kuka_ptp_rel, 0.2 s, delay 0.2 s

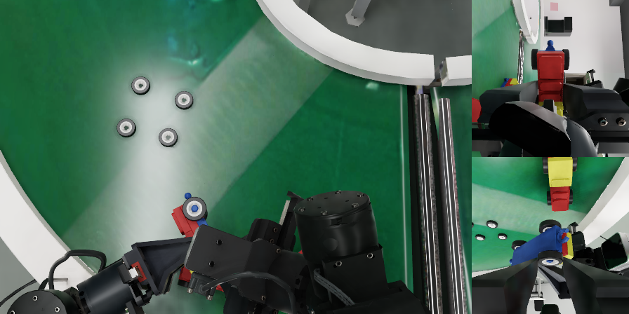R joints 29 108 91 -47 -33 -50, 351 37 161, 5 66 -75, -100 9 1, 27. L joints -12 107 23 84 36 89, 366 75 132, 68 -74 -1, 1 -1 100, 31. Camera 328 19 750, 24 6 -97, 24 -97 0

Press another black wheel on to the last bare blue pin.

R: PTP_REL {A1 -0.13, A2 -0.09, A3 1.35, A4 -1.66, A5 -0.08, A6 -0.13}
R: GRIP(37.4)
L: PTP_REL {A1 0.00, A2 -0.01, A3 0.00, A4 0.08, A5 0.00, A6 0.01}
L: GRIP(17.0)
